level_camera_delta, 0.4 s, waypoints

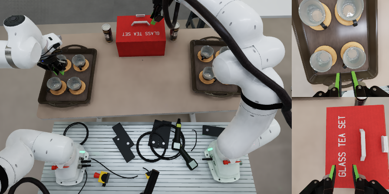R 29 728 794, -41 91 -2, -3 1 100, 40. L -447 788 505, 0 100 0, 100 0 0, 24. Camera 959, -1 91 42, 100 1 0

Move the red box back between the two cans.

done
